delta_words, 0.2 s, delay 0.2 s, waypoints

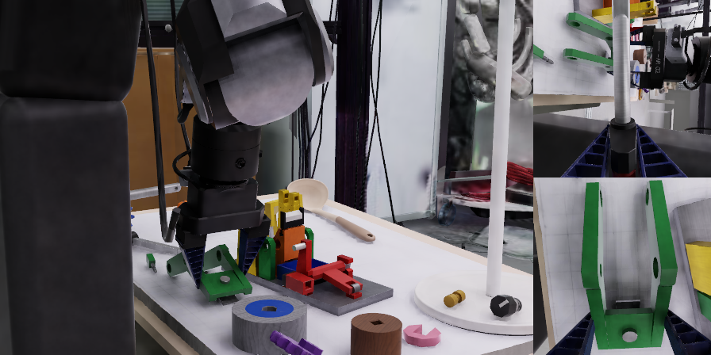R -66 357 1023, -12 97 23, 88 -1 48, 64. L -241 266 1101, 80 35 -49, 24 -93 -27, 24. Camera 385, 0 21 98, 100 0 0

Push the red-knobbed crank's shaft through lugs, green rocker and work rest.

R up 5 tipaway 0 close 41 L right 3 down 1 near 4 tipaway 0 close 24
